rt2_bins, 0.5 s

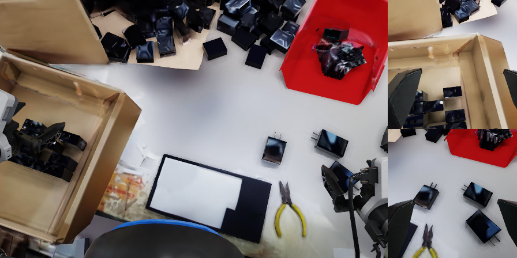R 233 -275 174, 81 18 -56, 16 -98 -8, 82. L 292 266 215, 71 -33 -62, -41 -91 3, 82. Camera 91 -8 753, 33 1 -94, 4 -100 0

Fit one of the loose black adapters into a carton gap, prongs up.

0 152 145 99 133 134 98 0 128 128 128 128 128 128 0
